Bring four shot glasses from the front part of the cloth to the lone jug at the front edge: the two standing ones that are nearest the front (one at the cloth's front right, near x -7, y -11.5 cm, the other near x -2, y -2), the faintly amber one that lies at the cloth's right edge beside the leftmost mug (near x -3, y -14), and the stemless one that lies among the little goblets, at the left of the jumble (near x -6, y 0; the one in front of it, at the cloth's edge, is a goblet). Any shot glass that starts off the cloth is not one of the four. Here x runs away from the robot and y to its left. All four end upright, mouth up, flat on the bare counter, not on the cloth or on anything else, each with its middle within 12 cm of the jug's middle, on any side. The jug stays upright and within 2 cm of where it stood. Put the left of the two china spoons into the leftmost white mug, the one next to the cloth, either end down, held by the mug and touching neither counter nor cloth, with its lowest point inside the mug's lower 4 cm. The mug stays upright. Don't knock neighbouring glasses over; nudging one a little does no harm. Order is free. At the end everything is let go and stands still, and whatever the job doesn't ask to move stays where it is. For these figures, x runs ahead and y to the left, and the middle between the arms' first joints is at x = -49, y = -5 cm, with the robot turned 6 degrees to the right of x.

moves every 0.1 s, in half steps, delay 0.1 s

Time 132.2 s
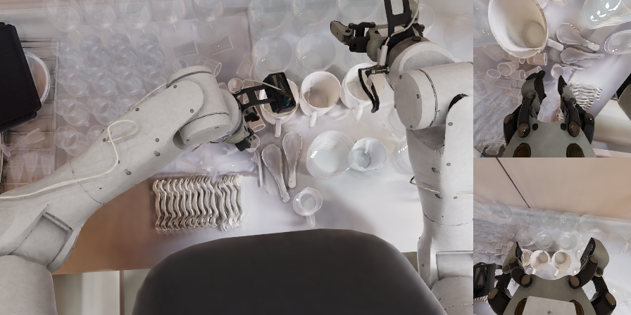C578 R554676349484559579598499520121e588686241 L503715305530595508532498405027e421663252

L503500484502526498517
L501502486502524498500e483468515
L501502490500512500500e485470513
L496498502
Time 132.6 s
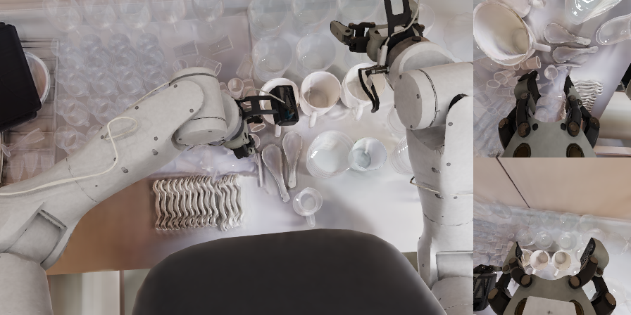C578 R554676349484559579598499520121e588686241 L504715302532595503516498401048e419660253

L498498502
L500500500
hold
L502522498
L506544498
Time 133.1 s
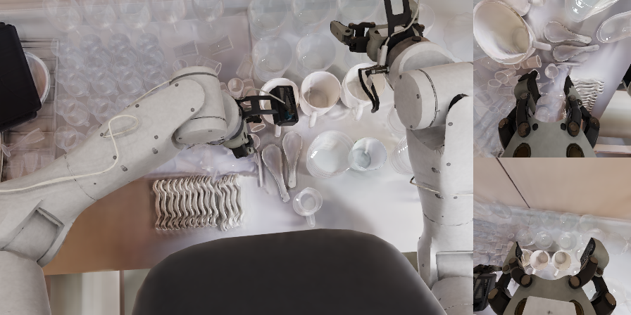C578 R554676349484559579598499520121e588686241 L504716303531595504516499401048e419659254

L506550496
L508544497
L506532498e506498504
L506526498e502494504
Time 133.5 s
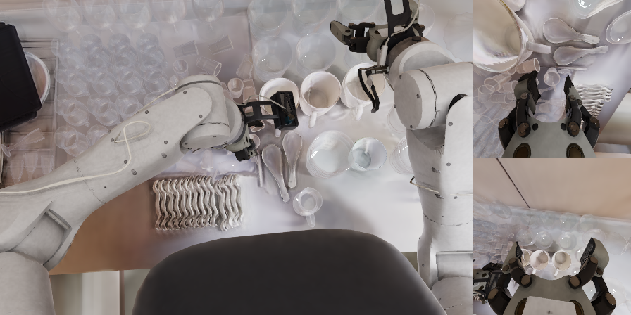C578 R554676349484559579598499520121e588686241 L505724302531595504516499401048e420661253

L500512502
hold
L502498500500502500474
L502498500500502500474
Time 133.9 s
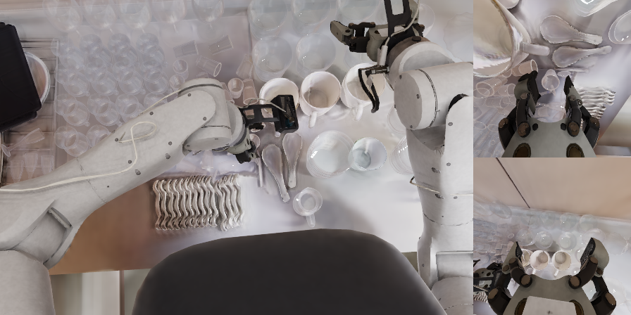C578 R554676349484559579598499520121e588686241 L505726302531595503516498401044e421661254

L502500500500500500483
L500500500500500500489
L500500500500500500489
L500500500500500500489
L498484500
L496468500
